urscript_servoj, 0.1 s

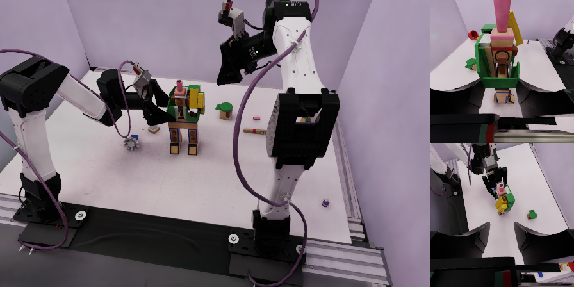R joints 9 90 106 -74 -52 -50, 305 -143 331, 21 83 -51, 97 -25 -2, 60. L joints -20 107 46 64 64 -3, 341 23 156, 11 -99 2, -99 -11 0, 67. Camera -346 -219 727, 70 11 -71, 15 -99 0
servoj([0.1525, 1.5666, 1.8559, -1.2944, -0.9053, -0.8775]) # right
rq_move(91) # right
servoj([-0.3564, 1.8674, 0.7980, 1.1190, 1.1168, -0.0471]) # left
rq_move(71) # left

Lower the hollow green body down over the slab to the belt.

servoj([0.2707, 1.5881, 1.8085, -1.1379, -0.8310, -0.7536]) # right
rq_move(90) # right
servoj([-0.3566, 1.8674, 0.7966, 1.1222, 1.1164, -0.0477]) # left
rq_move(104) # left
